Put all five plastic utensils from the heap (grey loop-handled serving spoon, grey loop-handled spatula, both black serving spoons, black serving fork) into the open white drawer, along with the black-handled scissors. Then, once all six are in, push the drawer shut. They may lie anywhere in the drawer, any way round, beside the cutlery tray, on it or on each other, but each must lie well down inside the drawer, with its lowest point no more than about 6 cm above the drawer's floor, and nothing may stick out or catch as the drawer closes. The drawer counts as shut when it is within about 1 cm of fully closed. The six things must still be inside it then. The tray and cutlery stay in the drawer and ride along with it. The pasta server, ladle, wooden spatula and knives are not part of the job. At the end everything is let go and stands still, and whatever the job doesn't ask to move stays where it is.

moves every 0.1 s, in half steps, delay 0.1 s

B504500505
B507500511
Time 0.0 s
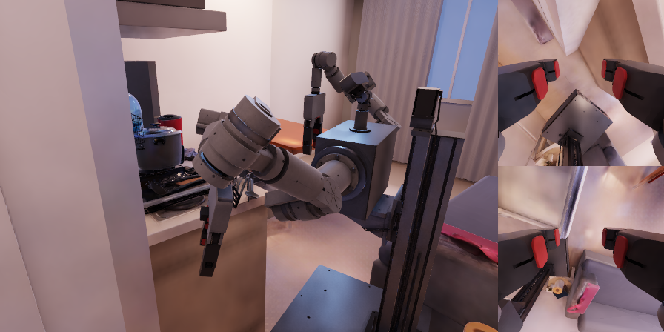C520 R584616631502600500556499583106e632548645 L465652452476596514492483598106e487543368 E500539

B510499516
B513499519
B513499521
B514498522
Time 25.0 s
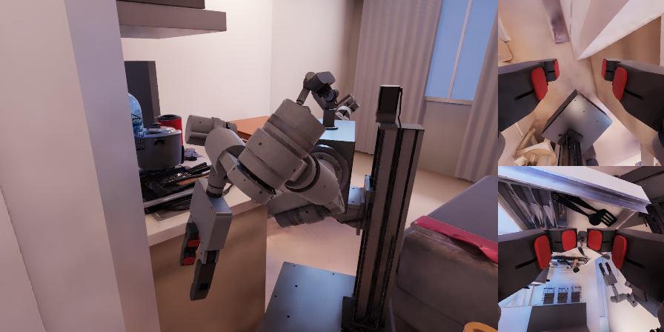C520 R539623657455572447576500435002e628580673 L458652428473596507465483592106e502543353 E487540

R478584464507502493498
R468576452
R463562443496500505498
R461550440491500508498
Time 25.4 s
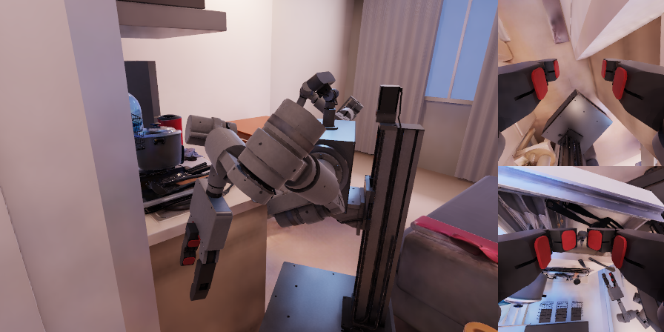C520 R533642647457575451575500434002e635584670 L458652428473596507465483592106e502543353 E487540

R458546439489500509498
R457546437489500509498
R459546436489500509498
R459546436489500509498
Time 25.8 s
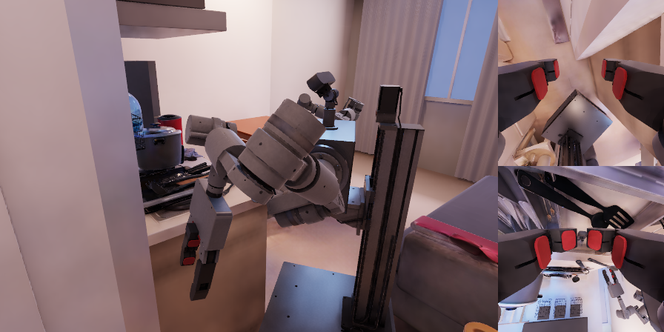C520 R524652634452568445575500434002e639586667 L458652428473596507465483592106e502543353 E487540

R458546439489502509498
R458546439489500509498
R466538448493500507498
R473532456494500506498
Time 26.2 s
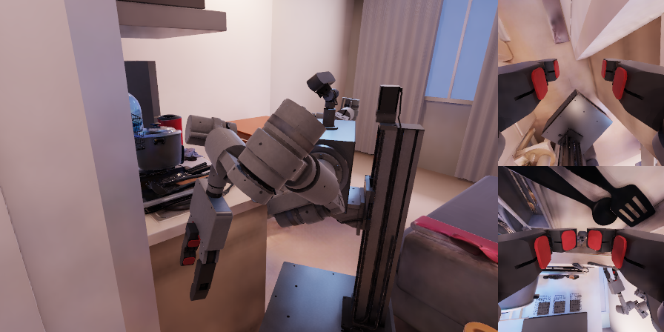C520 R516661621448561440575499434002e639584668 L458652427473596507465483592106e502543353 E487540

R479526466494500506498
R479518473496500505498
R484518474495500503498
R483518475
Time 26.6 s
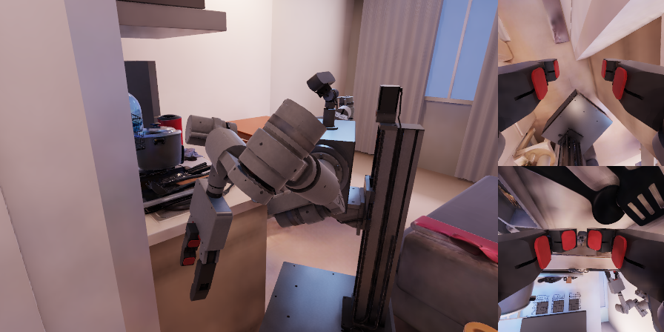C520 R511665614446556438575500434002e636582669 L458652427473596507465483592106e502543353 E487540

R485516479497500502498
R487514482498500504498
R497504495497500502540
R505494509498500501540
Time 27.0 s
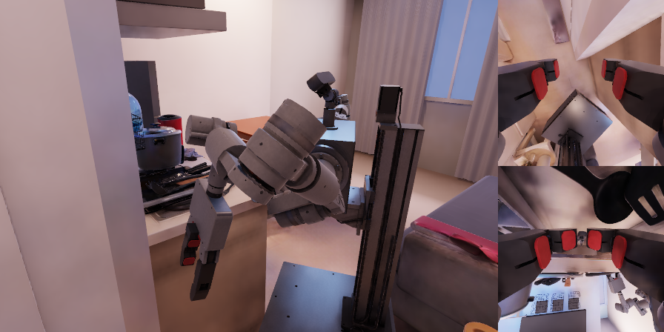C520 R509668611445554437575500434033e633580671 L458652427473596507465483592106e502543353 E487540

R507490512500500500540
R509490511500500500540
R509490511500500500540
R508492514500500500525
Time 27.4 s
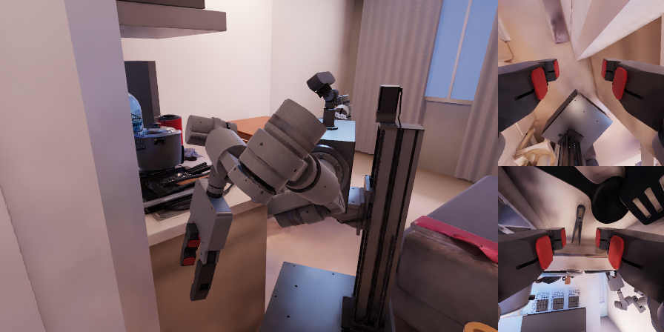C520 R511666613445554436576499435100e634581670 L458652427473596507465483592106e502543353 E487540

R503496510500500500507
hold
hold
hold
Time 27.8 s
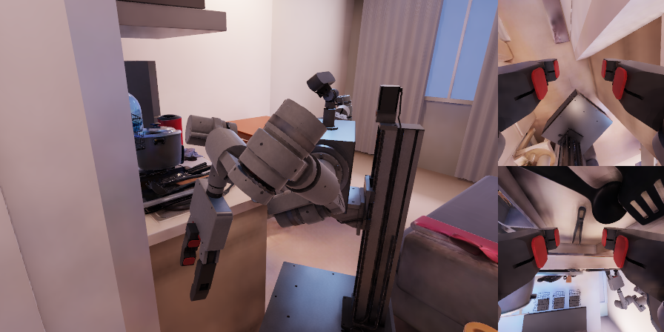C520 R512666614445554436575499434106e635581670 L458652427473596507465483592106e502543353 E487540

R507492508
R512486516
R523470538
R535454554
R531426547
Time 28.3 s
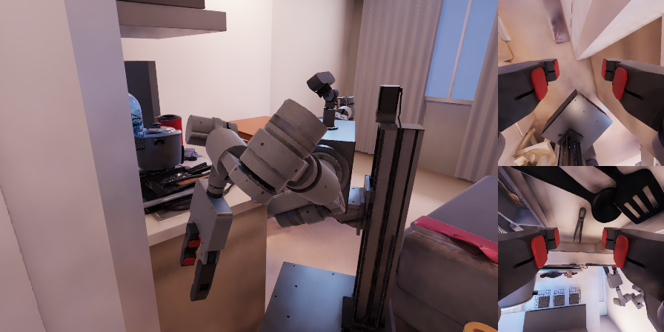C520 R516660621445554436576499435106e638584668 L458652427473596507465483592106e502543353 E487540

R522404533
R509392515
R503386498
R496398481503492498500
